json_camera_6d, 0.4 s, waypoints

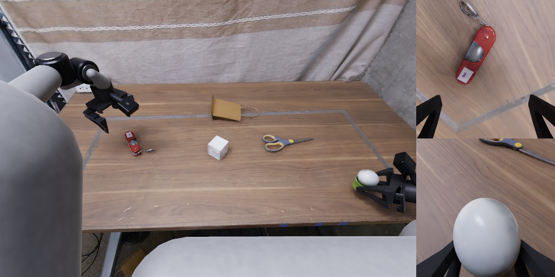R 448 131 593, -65 -2 76, 64 -56 53, 47. L -295 -55 666, 3 71 70, -50 62 -61, 89. Base. Camera 571, 0 -69 -72
{"right": {"position": [0.448, 0.131, 0.593], "rotation": [-0.414, -0.829, -0.377, 0.638, -0.559, 0.530], "gripper": 0.047}, "left": {"position": [-0.295, -0.055, 0.666], "rotation": [0.868, 0.332, -0.368, -0.495, 0.618, -0.610], "gripper": 0.089}, "base": [0.000, 0.000, 0.000]}

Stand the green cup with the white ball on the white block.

{"right": {"position": [0.401, 0.093, 0.574], "rotation": [-0.423, -0.825, -0.375, 0.618, -0.565, 0.547], "gripper": 0.037}, "left": {"position": [-0.295, -0.055, 0.666], "rotation": [0.869, 0.331, -0.368, -0.495, 0.619, -0.610], "gripper": 0.089}, "base": [0.000, 0.000, 0.000]}
